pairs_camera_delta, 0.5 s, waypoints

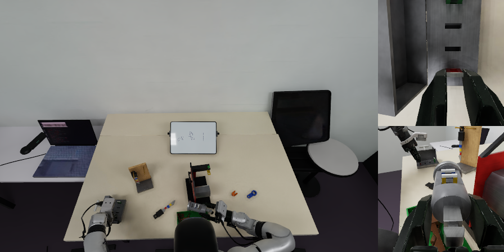R 59 379 855, -96 -15 25, 28 -70 65, 36. L -366 446 920, 3 35 94, 100 1 -3, 15. Camera 1009, -2 -67 -75

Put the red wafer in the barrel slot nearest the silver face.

R: rotation rx=+0.0 ry=+0.1 rz=+0.0 grip=-36 | L: position x=+0 y=-7 z=-9 rotation rx=+0.5 ry=-0.1 rz=+0.0 grip=-15
